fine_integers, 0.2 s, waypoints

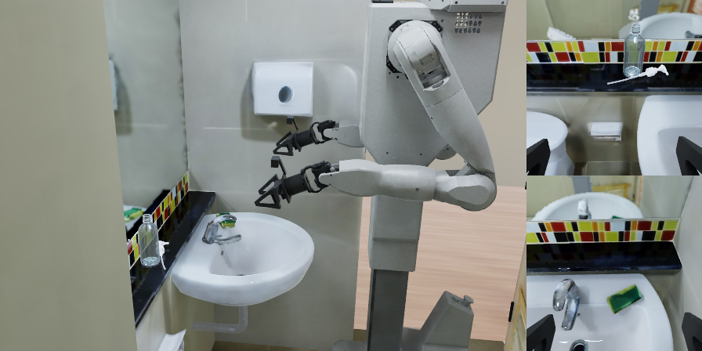R 443 -248 294, 93 -1 -38, -2 -100 -1, 89. L 440 250 287, 92 2 -39, 1 -100 -2, 89. Base. Camera 220 1750 911, 13 -93 -34, -99 -14 0
44319,-24839,29354,-26038,333,-17516,8894,43956,25036,28664,-26055,83,-17162,8884,0,0,0

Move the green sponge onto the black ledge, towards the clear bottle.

44330,-24837,29366,-26034,335,-17518,8890,43956,25035,28664,-26055,83,-17162,8884,999,198,0
